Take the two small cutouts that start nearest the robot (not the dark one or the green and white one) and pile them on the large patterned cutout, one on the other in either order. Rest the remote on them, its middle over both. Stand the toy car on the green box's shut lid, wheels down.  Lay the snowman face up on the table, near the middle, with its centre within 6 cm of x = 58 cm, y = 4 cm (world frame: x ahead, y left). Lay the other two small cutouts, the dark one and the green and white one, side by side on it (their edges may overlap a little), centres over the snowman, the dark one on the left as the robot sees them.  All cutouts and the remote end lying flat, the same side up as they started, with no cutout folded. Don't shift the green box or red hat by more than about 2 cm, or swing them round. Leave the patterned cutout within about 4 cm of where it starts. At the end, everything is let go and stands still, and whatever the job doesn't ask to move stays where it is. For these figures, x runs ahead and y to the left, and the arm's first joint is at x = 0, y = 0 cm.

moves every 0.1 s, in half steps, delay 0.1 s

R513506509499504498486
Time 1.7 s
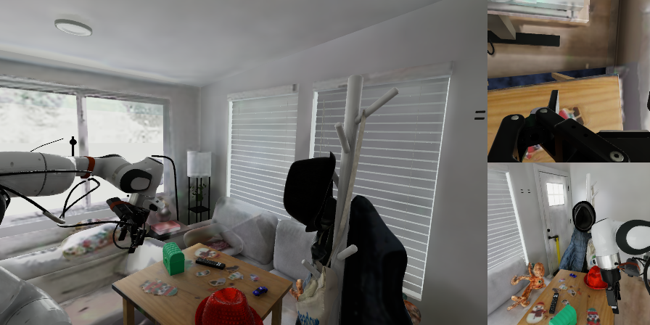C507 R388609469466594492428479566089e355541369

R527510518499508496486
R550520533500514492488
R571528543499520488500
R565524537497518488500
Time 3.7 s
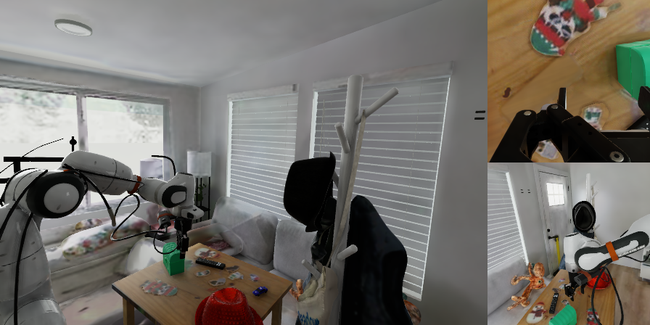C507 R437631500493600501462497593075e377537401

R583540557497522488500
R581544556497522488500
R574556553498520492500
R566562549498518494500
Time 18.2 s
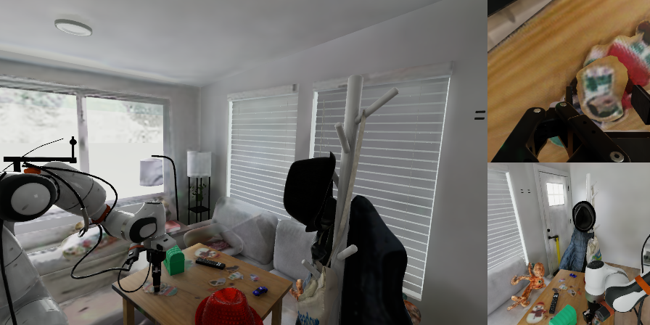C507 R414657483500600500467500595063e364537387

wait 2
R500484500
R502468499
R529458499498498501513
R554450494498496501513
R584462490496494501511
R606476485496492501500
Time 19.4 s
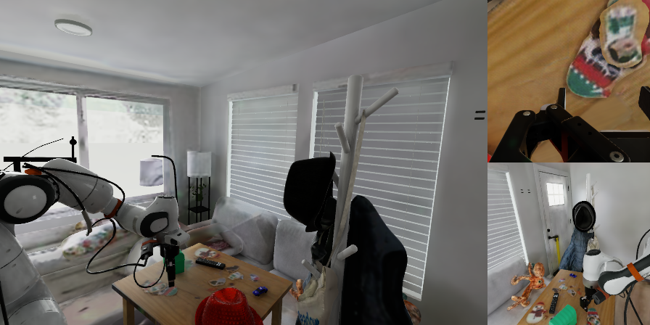C507 R432649482501600503465498594076e368536389

R608512528493488504500
R612512533492490502500
R610512533492490502500
R610514535492490502500
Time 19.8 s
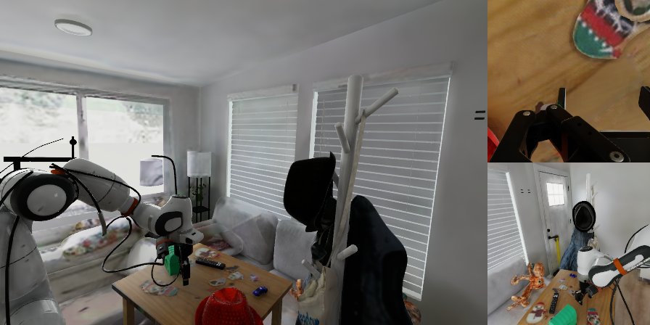C507 R445650486501600503462498593076e375537397

R612514535492488502500
R612514533492488502500
R611514531493488504500
R609514530493490504500
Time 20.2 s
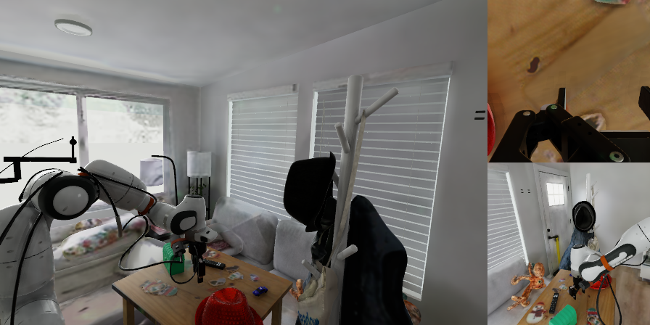C507 R458650491501600503459498591076e384539404

R604514527493490504500
R577514517492492502500
R568518513492492502500
R559520512492492502500
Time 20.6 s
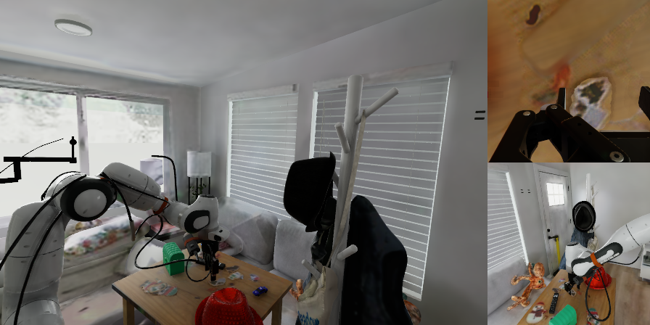C507 R469651495501600503457498590076e391541410

R558520508492492502500
R550518503492492502500
R541524498492494502500
R531528494492494502500
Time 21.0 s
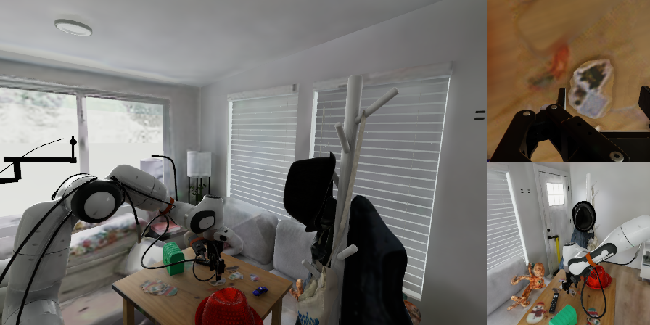C507 R473652498501600503456498590076e394543413

R525530492492496502500
R524530490492496502500
R524528490494496502500
R525528492494496500500
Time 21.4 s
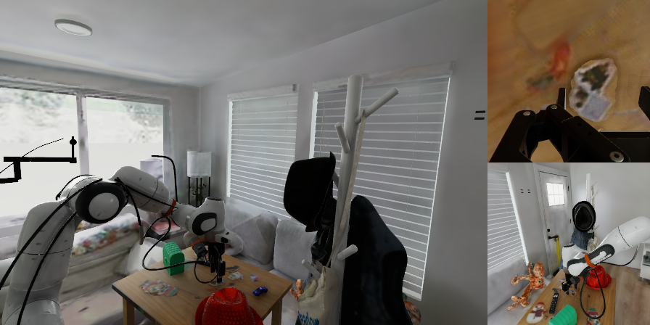C507 R473655497500600502456498590076e396544415

R525528492496496499500
R525524493496496499500
R525520493
R526516495
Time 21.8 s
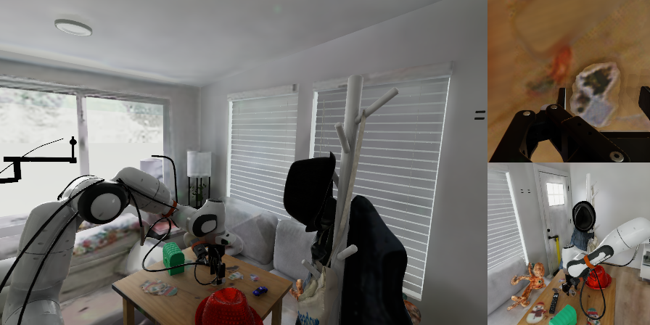C507 R473657497499600501456499590076e396544415

R528514495
R528514495
R528514495
R524512496
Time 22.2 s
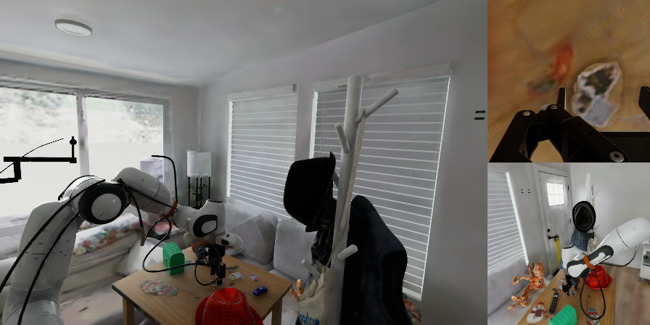C507 R474657497500600500455500589076e397545416

R516510498
R508506500
hold
hold
